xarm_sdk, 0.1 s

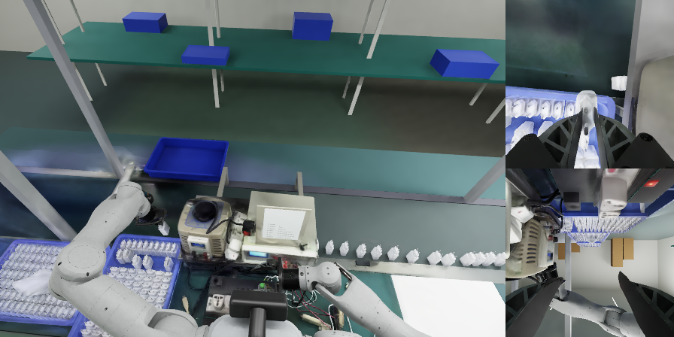R 241 19 267, 0 97 -26, -100 0 0, 70. L 470 441 207, 22 -14 -97, 12 -98 17, 14. Camera -110 6 1178, 70 4 -71, 8 -100 2
right.set_servo_cartesian([241.2, 19.5, 267.4, -179.9, 74.8, -90.0])
right.set_gripper_position(723)
left.set_servo_cartesian([469.7, 441.1, 206.5, 170.0, -11.2, 9.0])
left.set_gripper_position(147)

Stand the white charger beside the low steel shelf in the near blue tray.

right.set_gripper_position(726)
left.set_servo_cartesian([427.6, 449.0, 219.0, 173.9, -11.8, 5.3])
left.set_gripper_position(77)
